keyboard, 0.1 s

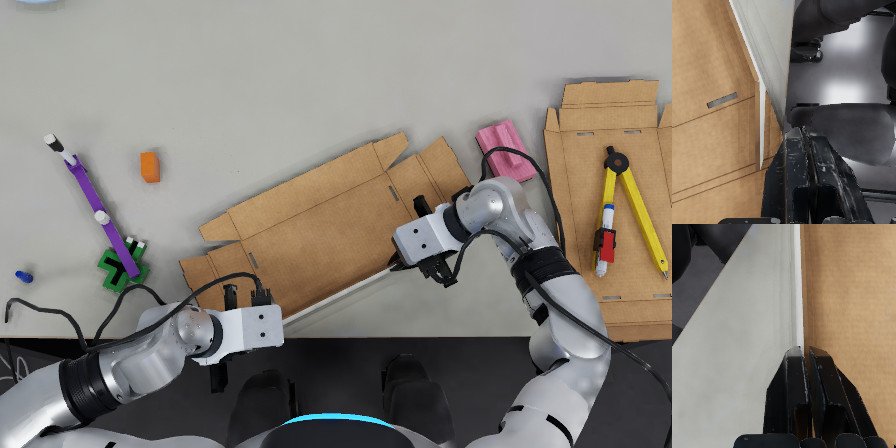R 79 898 209, -63 72 -28, -45 -5 89, 2. L -103 892 106, 42 91 4, 12 -1 -99, 0. Camera 938, 0 96 28, 100 0 0

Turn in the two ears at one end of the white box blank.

R> x2 L> a2 w9
